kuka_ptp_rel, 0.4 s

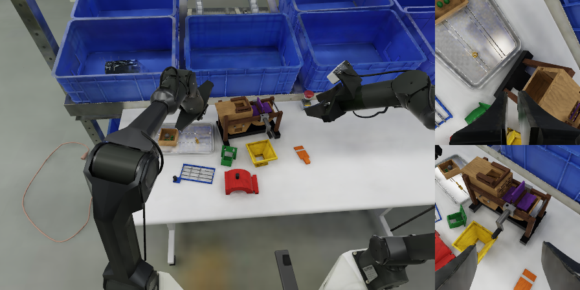R joints -7 77 -63 49 52 -70, 357 -194 252, 56 53 -64, 69 -73 0, 59. L joints -22 106 -91 -4 52 -67, 438 118 171, 42 -19 -88, 64 -63 44, 9. Camera -137 126 733, 62 -7 -78, -11 -99 0

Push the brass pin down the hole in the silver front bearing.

R: GRIP(60.2)
L: PTP_REL {A1 1.81, A2 3.40, A3 4.51, A4 -0.78, A5 -7.99, A6 35.83}
L: GRIP(29.1)
